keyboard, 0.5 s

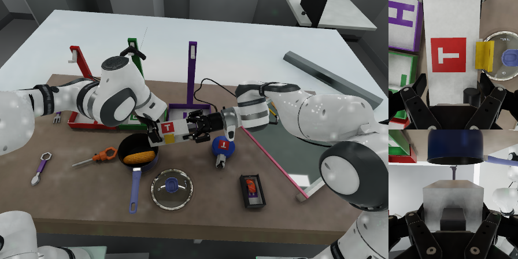R -12 676 466, -96 18 -20, 20 0 -98, 73. L -104 666 446, 23 97 5, 20 0 -98, 88. Camera 851, 4 82 57, 100 -5 0

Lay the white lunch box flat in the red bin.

R> s1 x40 L> r1 x55
